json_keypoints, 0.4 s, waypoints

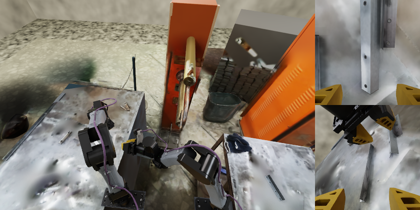R 248 263 100, 31 93 -21, 67 -37 -65, 39. L 333 418 64, 13 19 -97, 81 -58 0, 46. Camera -94 67 852, 65 4 -76, 9 -100 2
{"right": {"points": [210.6, 152.2, 125.2, 228.1, 274.4, 119.7, 267.7, 252.6, 81.2]}, "left": {"points": [317.2, 395.0, 180.5, 360.0, 398.6, 63.7, 306.2, 436.9, 63.8]}}

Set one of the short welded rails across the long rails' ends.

{"right": {"points": [210.6, 152.2, 125.2, 228.3, 274.3, 119.6, 267.6, 252.7, 81.5]}, "left": {"points": [327.7, 404.6, 127.7, 371.7, 406.4, 11.1, 318.0, 446.3, 10.7]}}
